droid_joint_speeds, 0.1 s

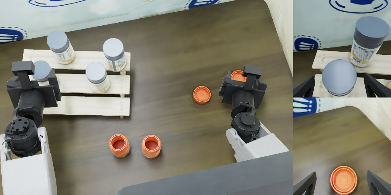R joints 23 -15 11 106 -27 -14 -38, 463 -271 73, 81 -32 -49, -37 -93 0, 71. L joints -16 11 4 -116 7 39 9, 528 274 201, 86 -11 -50, -12 -99 0, 69. Camera 160 68 1065, 28 -6 -96, -19 -98 0

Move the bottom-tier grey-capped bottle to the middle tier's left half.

[0.00, 0.00, 0.00, 0.00, 0.00, 0.00, 0.00, 0.20, -0.29, 0.10, 0.29, -0.50, 0.14, 0.25, 0.14, 0.22]
